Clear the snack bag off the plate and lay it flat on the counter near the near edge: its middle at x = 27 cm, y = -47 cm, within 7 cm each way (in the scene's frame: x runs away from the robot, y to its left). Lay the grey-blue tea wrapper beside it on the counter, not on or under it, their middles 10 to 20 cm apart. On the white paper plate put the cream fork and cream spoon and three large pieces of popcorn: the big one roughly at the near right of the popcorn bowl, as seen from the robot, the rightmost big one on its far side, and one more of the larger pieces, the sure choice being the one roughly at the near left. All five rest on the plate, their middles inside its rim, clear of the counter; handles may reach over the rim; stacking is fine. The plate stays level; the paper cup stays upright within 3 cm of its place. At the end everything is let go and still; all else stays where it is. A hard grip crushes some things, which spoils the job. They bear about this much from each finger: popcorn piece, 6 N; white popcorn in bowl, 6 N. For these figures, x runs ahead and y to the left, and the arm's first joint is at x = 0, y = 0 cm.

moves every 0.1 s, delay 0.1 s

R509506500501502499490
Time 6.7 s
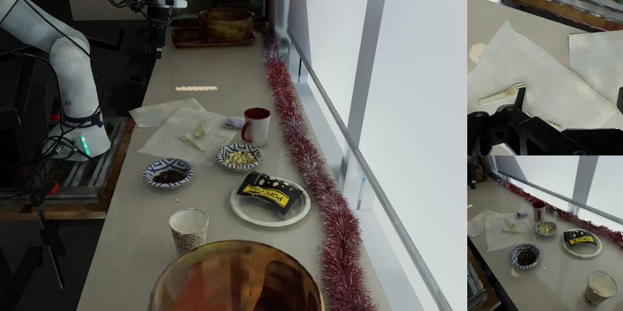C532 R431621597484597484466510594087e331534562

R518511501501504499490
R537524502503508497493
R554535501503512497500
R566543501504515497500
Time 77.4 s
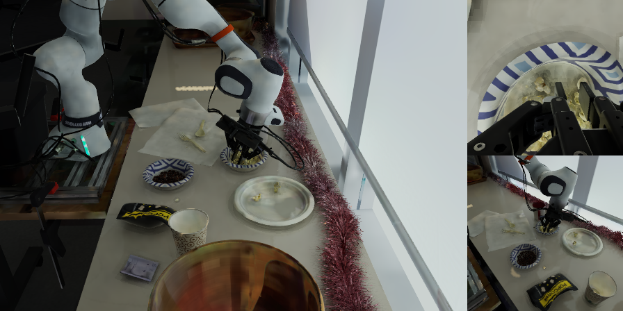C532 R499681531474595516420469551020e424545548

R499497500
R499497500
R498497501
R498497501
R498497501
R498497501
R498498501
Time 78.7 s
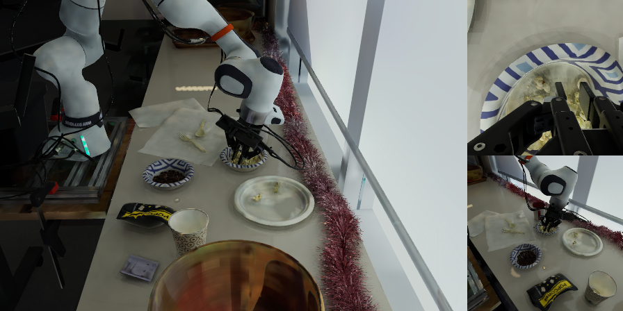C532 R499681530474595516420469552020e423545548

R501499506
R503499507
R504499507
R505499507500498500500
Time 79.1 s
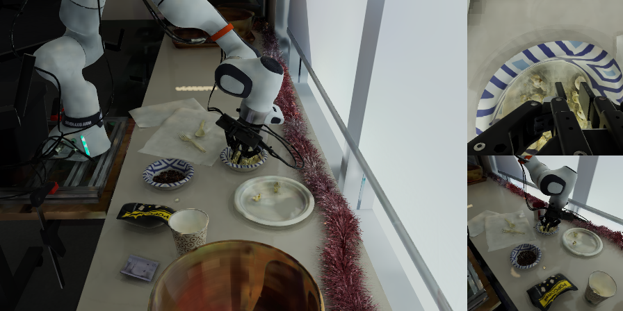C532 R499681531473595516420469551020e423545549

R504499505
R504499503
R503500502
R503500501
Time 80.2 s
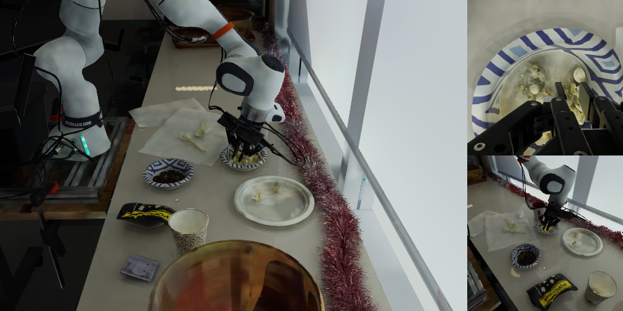C532 R500680533473595516419469550020e423545549

R501501499
R501502499
R501502499
R500502499
R501502501
R503502503
R504503504
R504503505
R505503506
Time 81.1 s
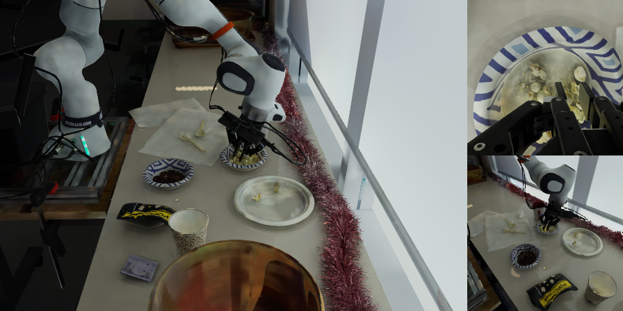C532 R500680534473595516419469549020e424545549

R505503506
R504502505
R503502503
R502504502
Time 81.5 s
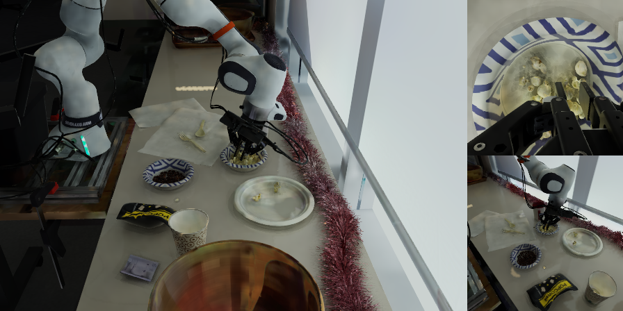C532 R501680535473595516418469549020e424545550

R501506502
R501507502
R501508502
R502507502
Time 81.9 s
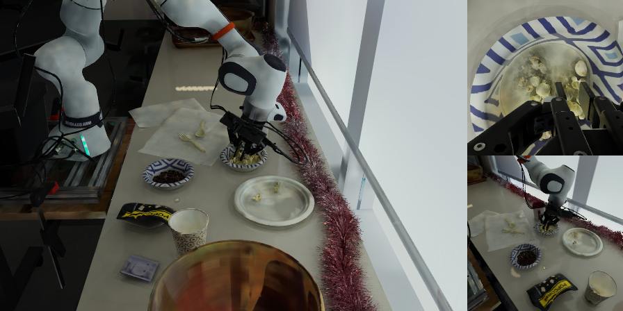C532 R501681535473595516419468549020e424546550

R503505502
R503504502
R504503501
R503503501
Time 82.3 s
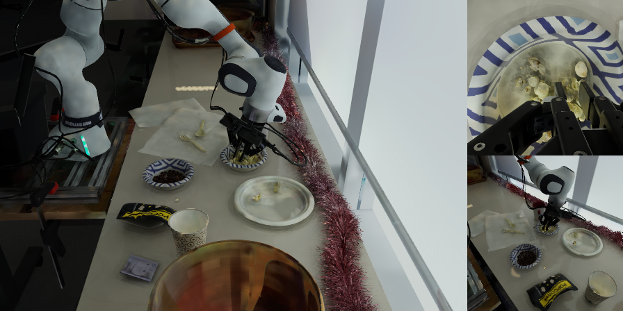C532 R501682536472595516419468549020e425546550

R503503500
R503503500
R502502500
R501502500
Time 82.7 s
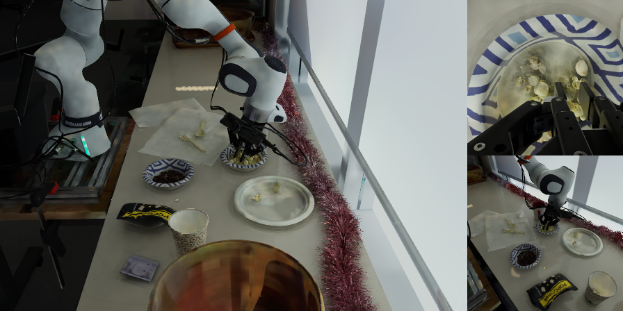C532 R501682536473595516419469550020e425546550

R501502500
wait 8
R500503500
R501504500
R501503500
R501503500
R501503500
R501503500
R501503500
R501503500
R501503500
R501503500
R501503500
R501503500
R501503500
R501503500
R501503500
R500500500
R500497500
R500497500
R500497500
R501498499
R503498498
R503499498
R503499498
R501500498
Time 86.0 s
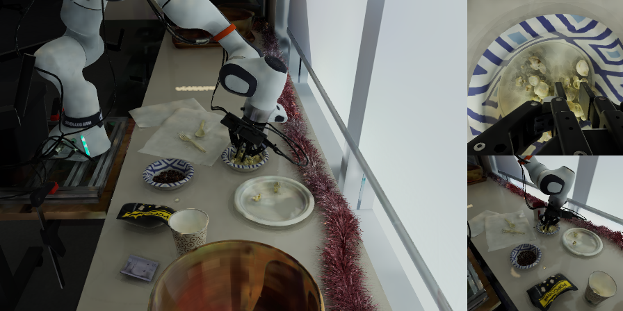C532 R502682535473595516419469550020e425546550

R500502499
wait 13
R498501499
R497501499
R494501498
R492501498
R490501498
R488501498
R486501498
R484501498
R484501498
R484501498
R484501498
R484501498
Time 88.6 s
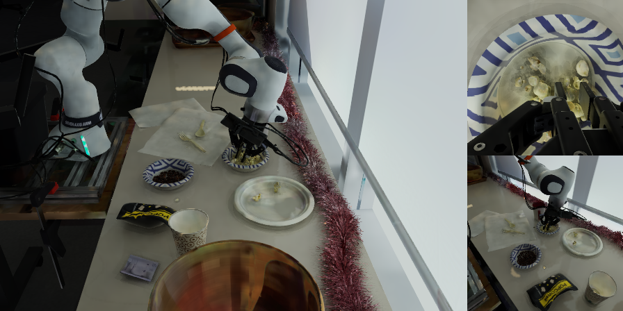C532 R502682535474595515419470550020e425546550

R484501498
R484501498
R484501498
R484501498
R484501498
R484501498
R484501498
R484501498
R484501498
R491499499
R499498500
R499495499
R499493499
R500490499
R500487499
R500484499
R499482499
R498483499
R496484500
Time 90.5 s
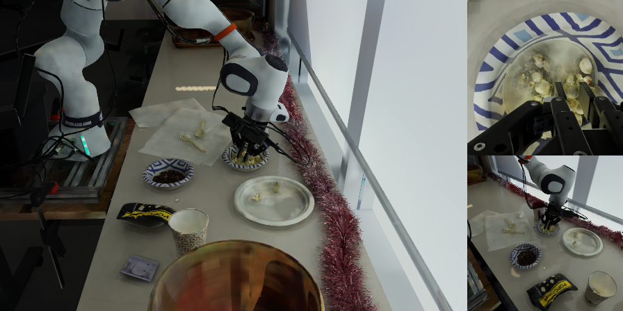C532 R504681535475596515419470550020e425546550

R494485500
R494486501
R493486501
R495487500
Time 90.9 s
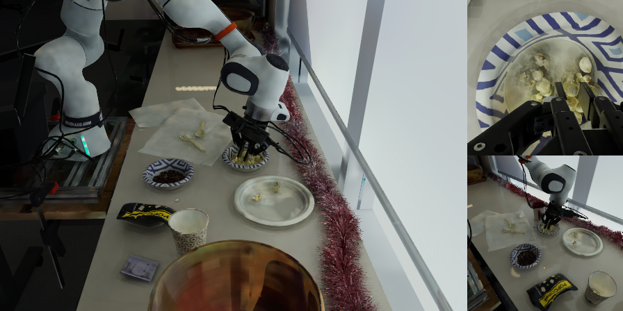C532 R504680535474595516419469550020e425546550

R495488500
R496491500
R497495500
R497499500
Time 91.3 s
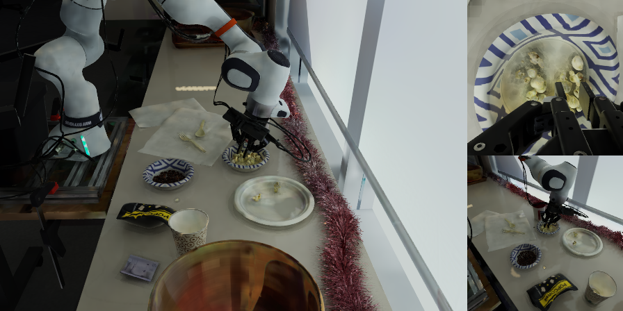C532 R503677535473595516419469550020e424545550

R497502500
R497503501
R498502501
hold
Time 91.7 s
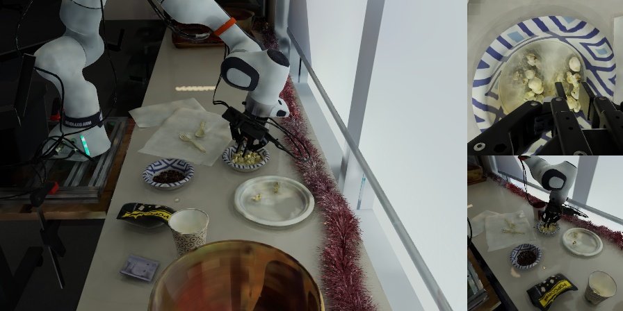C532 R502677535472595516419468550020e424545550

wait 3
R496501498
R490503496
R486505495
R485507495
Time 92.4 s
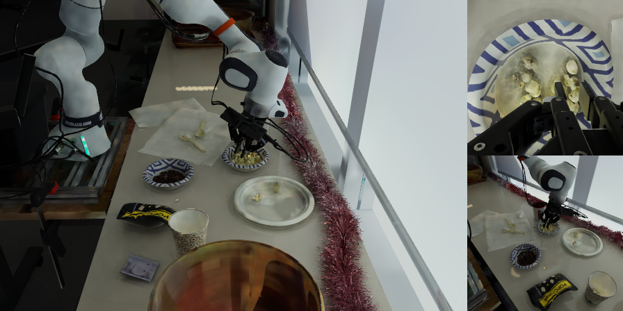C532 R501678535472595516420468550020e423544550

R486506496
R487504497
R488502498
R489500498
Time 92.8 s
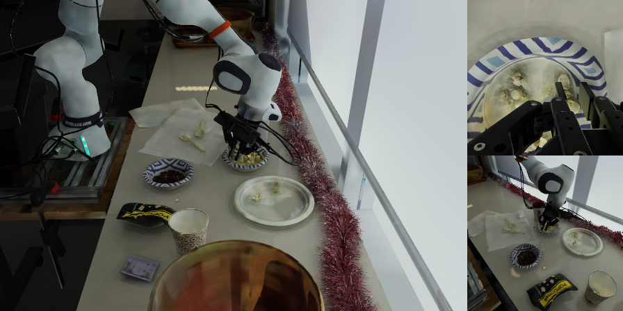C532 R496679534472595516420468551020e421543550

R489499498
R489499498
R492499498
R495500498
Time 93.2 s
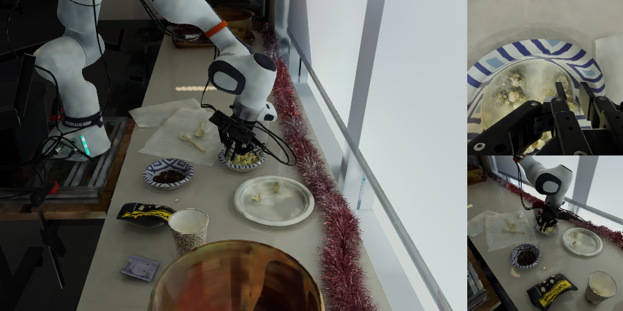C532 R493679533472595516420468551020e420542550

R505497499
R513495500
R521497501
R526499503
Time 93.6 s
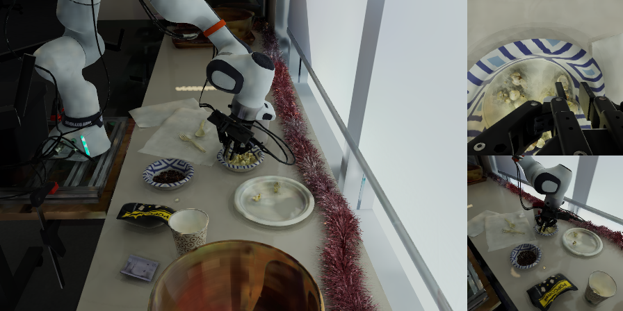C532 R494678533473595516420469551020e419541550

R523501504
R517504504
R511506503
R509507502
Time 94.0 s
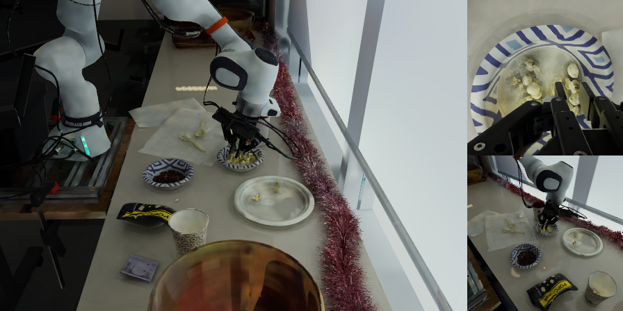C532 R497677533475596515419471550020e420542550

R508506502
R508505502
R506503501
R504501501
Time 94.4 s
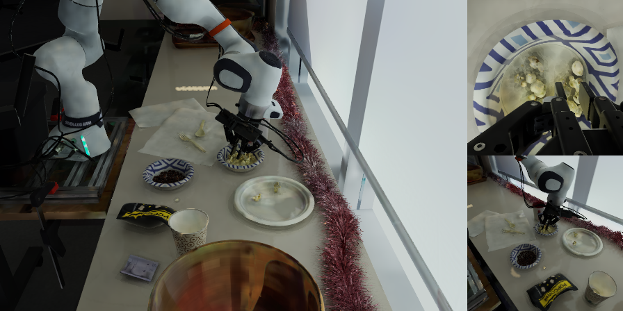C532 R499679534473595516419469549020e422543550

hold
hold
R498498499
R498498499
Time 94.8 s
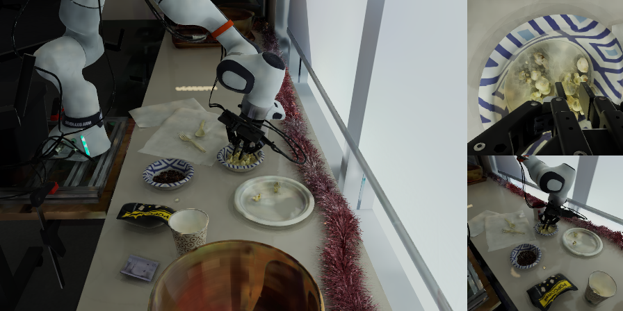C532 R500679534473595516419468550020e423544550

R497499500
R497499500
R498499500
R498499501
R498499501
R498499501
R498499501
R498499500
R498498500
R498498500
R499498500
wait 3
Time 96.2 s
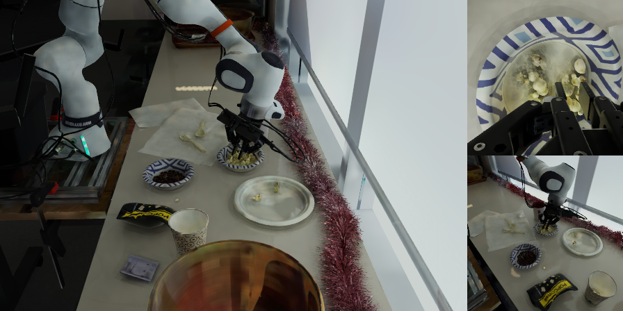C532 R499678534473595516419469550020e422544550

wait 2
R500504501500501500500
R500506502500503500500
R500508502
R500509501
R501510500
